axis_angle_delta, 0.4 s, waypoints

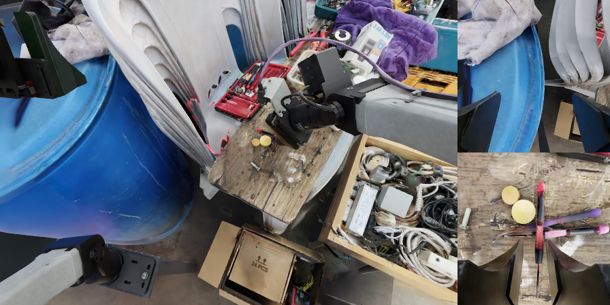R 369 -19 41, 20 59 -78, 95 -32 0, 27. L 276 364 305, 82 1 -57, 1 -100 0, 87. Camera 62 0 558, 42 18 -89, 20 -97 -10

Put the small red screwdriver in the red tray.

right position: 0.5 -0.2 -0.8; rotation: -0.38 0.28 -0.88 2.3; gripper: 2.7
left position: 0.0 0.0 0.0; rotation: 0.00 -0.84 -0.54 0.1
